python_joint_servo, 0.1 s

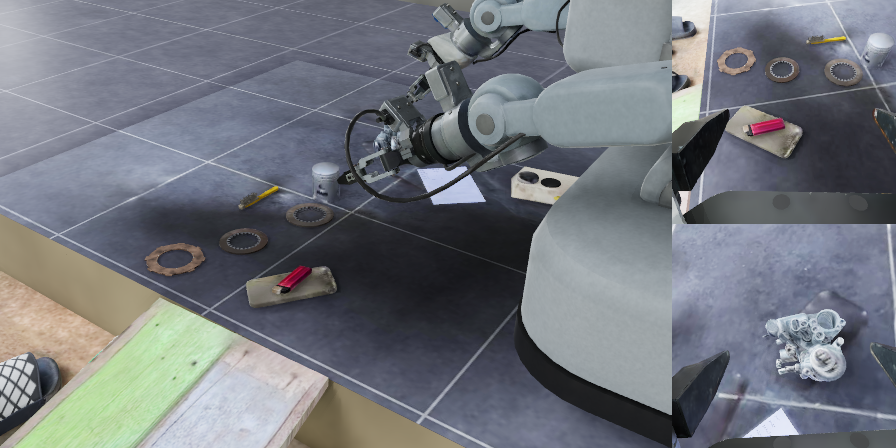R joints -61 58 15 85 34 -40 1, 530 -309 134, 61 9 -79, 15 -99 0, 101. L joints 114 -74 -29 -124 -9 14 0, 307 200 240, 82 -14 -56, -18 -98 -1, 101. Camera -247 1051 734, 50 -71 -50, -82 -58 0
right.servo_j([-1.068, 1.005, 0.264, 1.486, 0.597, -0.700, 0.025])
right.gripper.move(0.101)
left.servo_j([1.987, -1.286, -0.503, -2.157, -0.155, 0.252, -0.006])
left.gripper.move(0.101)

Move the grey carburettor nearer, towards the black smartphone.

right.servo_j([-1.007, 1.005, 0.238, 1.413, 0.591, -0.703, 0.000])
